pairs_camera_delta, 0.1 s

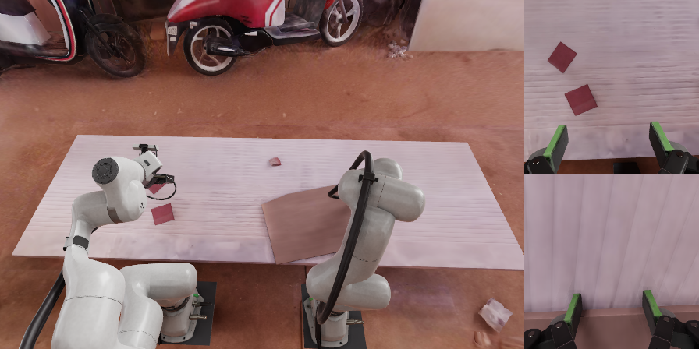R 512 190 1381, 1 55 83, 20 82 -54, 72. L -390 22 1023, 1 9 100, 100 2 -1, 91. Camera 1254, 0 -56 -83

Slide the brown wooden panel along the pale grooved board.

R: position x=-14 y=+11 z=-12 rotation rx=-0.4 ry=-1.0 rz=+0.1 grip=-1
